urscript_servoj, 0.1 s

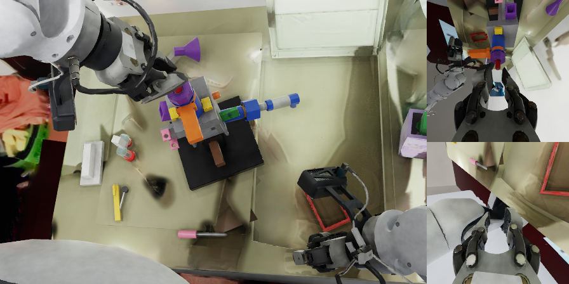R joints 80 17 -115 -121 3 -5 47, 180 -166 85, -7 69 -72, 33 -67 -67, 30. L joints -74 -94 64 -111 129 26 16, 367 7 331, 11 -34 -93, 94 35 -1, 14. Camera 105 -205 847, 31 25 -92, 11 -97 -23
servoj([1.3898, 0.2893, -2.0019, -2.1135, 0.0520, -0.0789, 0.8251]) # right
rq_move(192) # right
servoj([-1.2921, -1.6437, 1.1199, -1.9325, 2.2477, 0.4607, 0.2746]) # left
rq_move(224) # left

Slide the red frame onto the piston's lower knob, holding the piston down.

servoj([1.4218, 0.2981, -2.0265, -2.1545, -0.0982, 0.0361, 0.8300]) # right
